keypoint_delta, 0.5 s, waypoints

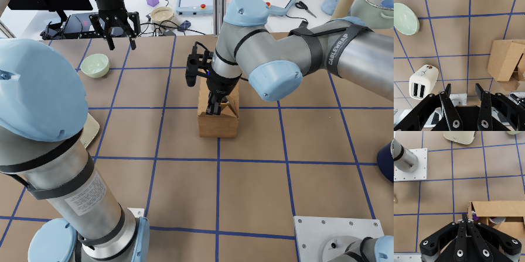R -6 547 377, -25 97 -2, 8 4 100, 0. L -270 452 570, -3 95 -30, 100 0 -9, 67. Camera 775, -7 87 49, 100 8 0

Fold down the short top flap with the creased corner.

R498535483501501514500499505 L500500500495500500504500499
